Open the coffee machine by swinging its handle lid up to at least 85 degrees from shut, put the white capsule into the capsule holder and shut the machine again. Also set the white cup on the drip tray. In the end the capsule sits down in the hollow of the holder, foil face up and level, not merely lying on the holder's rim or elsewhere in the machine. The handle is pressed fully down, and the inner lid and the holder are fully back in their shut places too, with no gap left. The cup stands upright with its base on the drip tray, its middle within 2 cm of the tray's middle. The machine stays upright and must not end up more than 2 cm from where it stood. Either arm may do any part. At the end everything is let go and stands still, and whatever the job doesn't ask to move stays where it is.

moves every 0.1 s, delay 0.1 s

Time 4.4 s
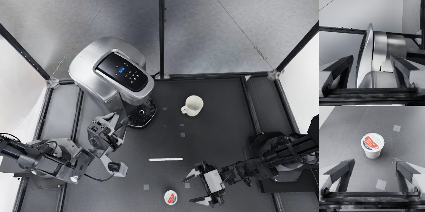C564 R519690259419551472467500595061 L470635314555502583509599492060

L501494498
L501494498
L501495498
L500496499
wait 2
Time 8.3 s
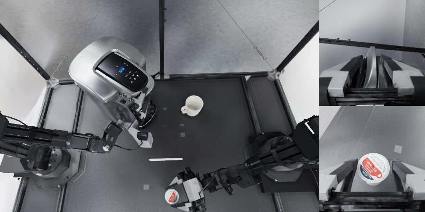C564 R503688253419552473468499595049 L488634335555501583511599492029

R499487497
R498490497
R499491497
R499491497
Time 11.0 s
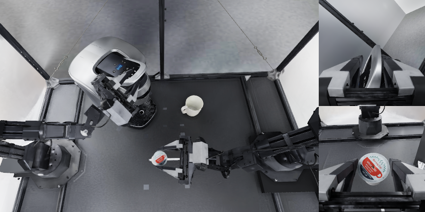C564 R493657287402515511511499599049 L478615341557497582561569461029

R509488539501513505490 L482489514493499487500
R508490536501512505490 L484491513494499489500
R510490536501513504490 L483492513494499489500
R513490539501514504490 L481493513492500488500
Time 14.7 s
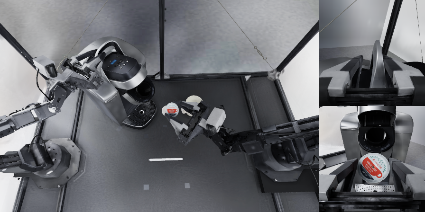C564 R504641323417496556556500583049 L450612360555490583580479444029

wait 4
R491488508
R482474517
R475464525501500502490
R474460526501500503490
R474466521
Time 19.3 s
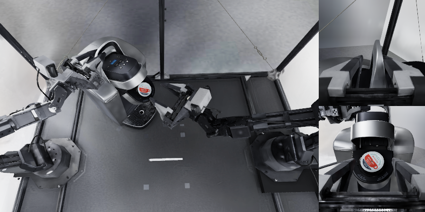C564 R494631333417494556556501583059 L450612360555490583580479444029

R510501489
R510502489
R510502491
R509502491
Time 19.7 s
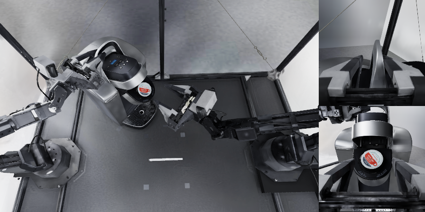C564 R497630331417494556556501583059 L450612360555490583580479444029

R507502492
R505503492
R503503494
R503504495
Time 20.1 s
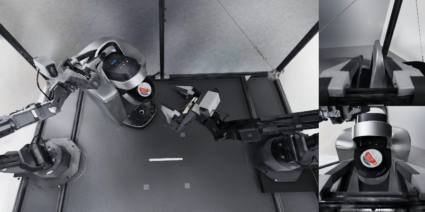C564 R498630330417493556556501583059 L450612360555490583580479444029

R502503495
R502503495
R501503496
R501502497
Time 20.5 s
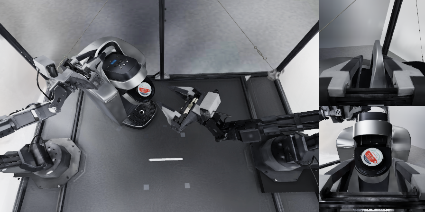C564 R499631329417494555555501583059 L450612360555490583580479444029

hold
hold
hold
hold
R494506499493496500481 L507497495503500507500
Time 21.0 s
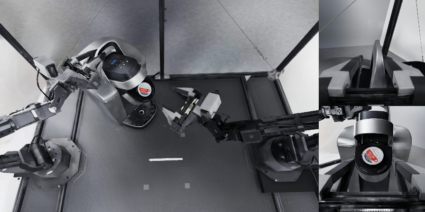C564 R499631329417494555555500583059 L450612360555490583580479444029

R488513499486493500481 L513493490508499513500
R486516501481492500488 L518490486510499515500
R486516504480493499500 L522489483510500515500
R487518505479494498500 L523490483510500515500
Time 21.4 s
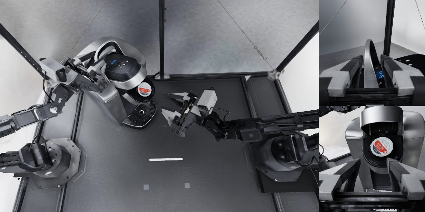C564 R495636327412506546547517587041 L454611357555492583584503445029

R487518504479494498500 L525491481510500516500
R489521504479495496500 L526493479510500516500
R491520505479496495500 L527495479511501516500
R493520506479498495500 L527499479511501516500
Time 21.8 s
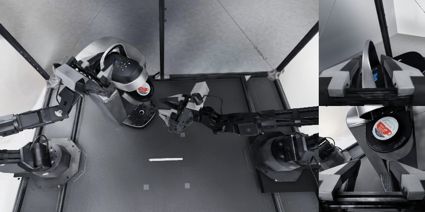C564 R492644326409522536542538582041 L461609352554494584582529450029

R494520506480499495500 L527501479510501516500
R497520507480501494500 L527504479510502517500
R499520508480501493500 L526506479510502517500
R501520508479503493500 L524509480510501517500
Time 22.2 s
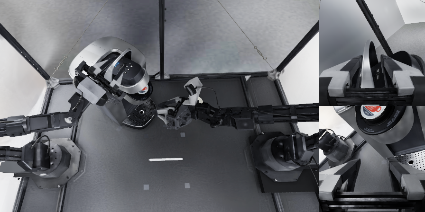C564 R492652326411537527545555570041 L469611347554496584572554457029

R503521509480504492500 L524510480510501517500
R505520510480505491500 L522513481510501517500
R507519510480506491500 L521513482510502516500
R509518512481508490500 L520515483510502517500
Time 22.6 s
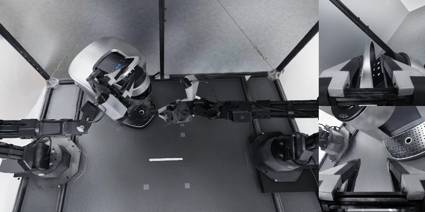C564 R495659327418553520555565552041 L476616342554497584557575466028

R511519512483508489500 L520518483511501517500
R513518513485508489500 L518521485510501518500
R514517513485509489500 L516521487510500517500
R515515514485511489500 L513520489510500516500
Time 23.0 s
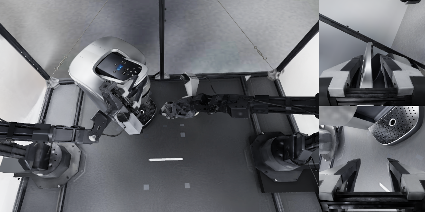C564 R500666329428568514568565532041 L483624338555500583535591477028

R517514513485512489500 L512521489510501515500
R519513514486513489500 L509520490508501512500
R520513514487513489500 L507522491507502511500
R521512515487514489500 L504522492505502508500
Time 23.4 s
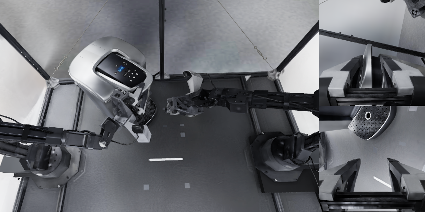C564 R507672332441580511581558510041 L486632336554501584518597487028

R522511514488514488500 L502521494504502506500
R523509514489515488500 L501516495503501504500
R523508513489515488500 L500514495502501502500
R524508514490516488500 L500510495
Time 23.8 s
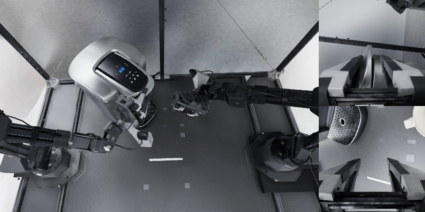C564 R516676335456590507589545487041 L487636336554498584512599494029

R526508514490516487500 L500510495
R526506514491517487500 L499507493497502501531
R526504514492517487500 L497504491497502501531
R528504514493518487500 L494496486498501500518
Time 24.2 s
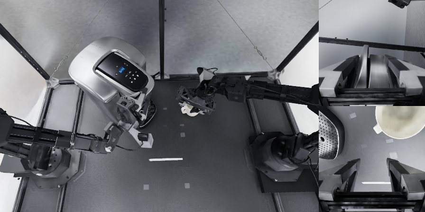C564 R526678338472596504590527465041 L487639335555501584510599493057

R528503513494518487500 L492487483
R528501512494518487500 L485483475499501497500
R528500512495518487500 L479485469499501497500
R527499512496517488500 L474488465499501497500
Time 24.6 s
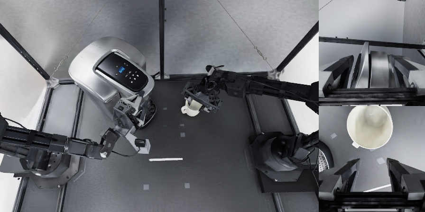C564 R536679341489599501583510445041 L483636328555502584509599492059

R523498511497515489500 L474492466
R519498509497513491500 L476494471
R511499508498509495500 L484495482
R505499507499505497500 L486496486
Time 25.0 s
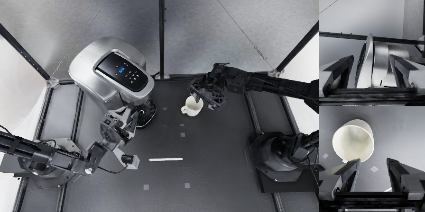C564 R543678342500600499575500434041 L477635318555501583509599492059

R502500505 L486496488
R500500504 L487496485
R501501504 L489496487
R500500504 L491497489
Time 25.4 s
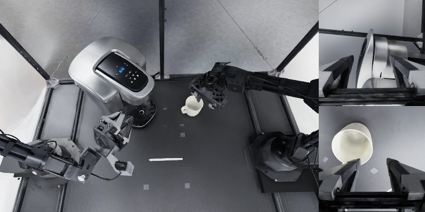C564 R543678343501600499574499433041 L473635314555501584510599492059

R500500504 L492497492
R500500503 L492497492
L492497492
L492498491
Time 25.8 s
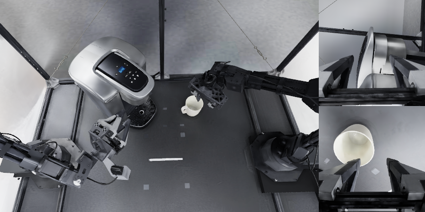C564 R543678344501600499573499432041 L471634312554501584510599492059

L494497493
L496497496
L497497498
L498497498
